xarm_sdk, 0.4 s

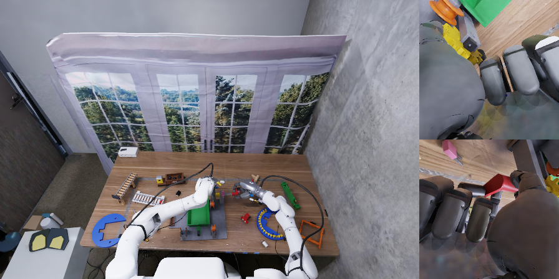R 581 -190 108, -3 50 -86, -100 -5 0, 16, tips -68 -149 224, -68 -174 226, -35 -148 128, -15 -150 123, 1 -156 117. L 569 -54 109, -26 14 -95, 96 11 -25, 60, tips -63 137 222, -66 211 222, -27 155 120, -5 155 118, 13 161 109. Camera -129 -55 1312, 70 1 -71, 1 -100 -1
right.set_servo_cartesian([580.8, -189.5, 107.6, 179.7, 30.3, -87.6])
right.set_gripper_position(140)
right.move_thumb(-68.1, -149.4, 223.9)
right.move_index(-67.9, -173.9, 225.9)
right.move_middle(-34.6, -147.6, 128.1)
right.move_ring(-14.8, -149.8, 122.6)
right.move_little(1.1, -155.9, 117.4)
left.set_servo_cartesian([569.0, -53.9, 109.4, -165.3, -9.3, 94.2])
left.set_gripper_position(534)
left.move_thumb(-62.8, 137.3, 221.9)
left.move_index(-65.6, 211.0, 221.9)
left.move_middle(-27.1, 155.1, 119.9)
left.move_ring(-5.1, 154.7, 117.7)
left.move_little(13.2, 161.0, 108.9)

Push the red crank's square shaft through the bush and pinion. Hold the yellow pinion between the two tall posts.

right.set_servo_cartesian([579.3, -181.9, 107.4, 179.6, 30.2, -87.4])
right.set_gripper_position(0)
right.move_thumb(-67.9, -149.4, 223.9)
right.move_index(-67.8, -173.6, 225.8)
left.set_servo_cartesian([569.5, -54.0, 109.2, -165.3, -9.3, 94.2])
left.set_gripper_position(164)
left.move_thumb(-62.9, 137.1, 221.9)
left.move_index(-65.4, 210.5, 221.9)
left.move_little(13.2, 161.0, 108.8)
